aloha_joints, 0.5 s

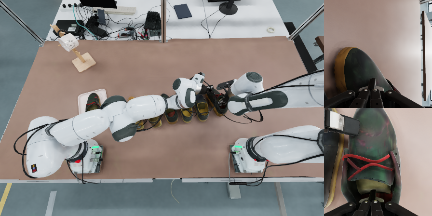R joints 17 -9 6 -171 5 163 1, 298 -401 73, 1 1 -100, 31 -95 0, 0. L joints -71 77 6 -43 -70 169 -12, 396 -339 90, 17 -80 -57, 0 -58 82, 0. Camera -48 16 931, 35 1 -94, 0 -100 -1
[-1.239, 1.352, 0.106, -0.759, -1.225, 2.941, -0.211, 0.00, 0.302, -0.157, 0.105, -2.980, 0.096, 2.852, 0.009, 0.00]

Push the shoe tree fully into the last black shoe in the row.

[-1.238, 1.361, 0.103, -0.763, -1.226, 2.939, -0.211, 0.00, 0.275, -0.124, 0.116, -2.931, 0.055, 2.861, 0.040, 0.00]
